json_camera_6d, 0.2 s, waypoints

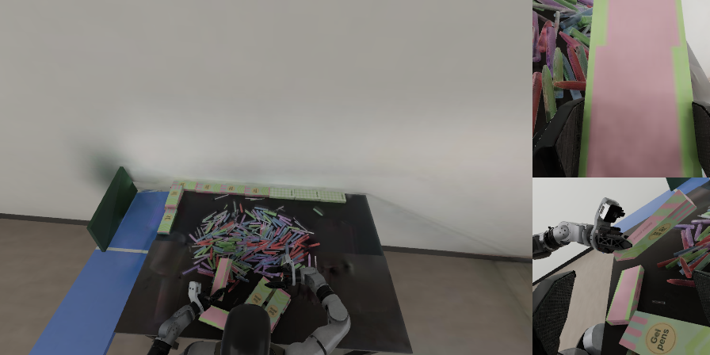R 5 398 900, -100 4 1, 0 -22 98, 81. L -200 457 938, 61 -28 74, 72 -20 -67, 64. Camera 1113, 3 -69 -73
{"right": {"position": [0.005, 0.398, 0.900], "rotation": [-0.036, -0.975, -0.221, 0.000, -0.221, 0.975], "gripper": 0.081}, "left": {"position": [-0.200, 0.457, 0.938], "rotation": [-0.335, -0.939, -0.079, 0.716, -0.200, -0.669], "gripper": 0.064}}

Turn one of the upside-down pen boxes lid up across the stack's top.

{"right": {"position": [0.006, 0.381, 0.898], "rotation": [0.217, -0.976, -0.032, 0.008, -0.031, 0.999], "gripper": 0.082}, "left": {"position": [-0.143, 0.452, 0.917], "rotation": [-0.465, -0.885, -0.015, 0.474, -0.235, -0.848], "gripper": 0.048}}
